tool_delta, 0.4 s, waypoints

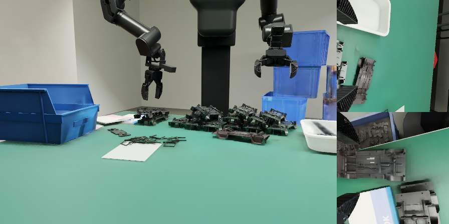R -92 182 1498, -12 99 8, -60 -1 -80, 88. L 410 50 1084, -26 58 -77, -95 -2 30, 105. Camera 268, 0 17 99, 100 1 0

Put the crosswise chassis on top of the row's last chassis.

R505488547501502501501
